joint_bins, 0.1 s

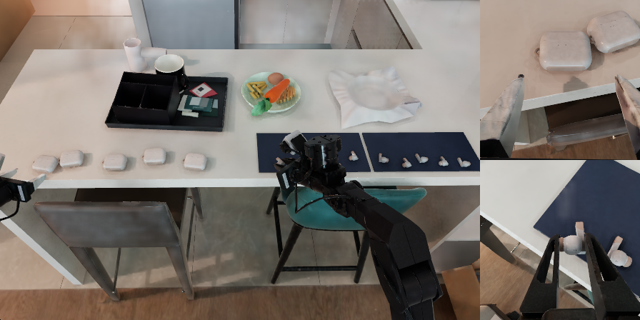R joints 20 134 -100 1 16 -11, 543 -93 51, 67 52 -53, 62 -78 3, 23. L joints 36 130 -79 -13 -38 23, 488 557 43, 90 -14 -42, -14 -99 2, 77. Camera 1 2 749, 62 1 -79, 4 -100 1

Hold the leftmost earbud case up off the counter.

128 128 128 128 128 128 0 128 128 128 128 128 128 197
